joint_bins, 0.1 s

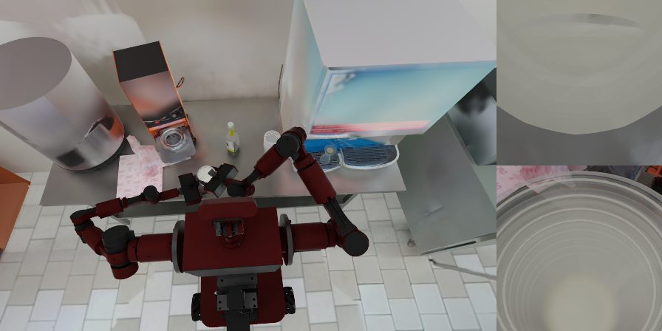R joints 32 119 -30 -104 30 49 127, 364 125 178, 52 67 -53, 79 -62 0, 83. L joints 42 42 -5 -117 -143 1 90, 366 129 68, 29 -94 -17, -96 -29 0, 71. Camera -167 -42 1278, 46 -3 -89, -7 -100 0

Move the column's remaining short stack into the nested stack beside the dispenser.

133 126 130 127 132 125 127 206 128 128 128 128 128 128 128 177
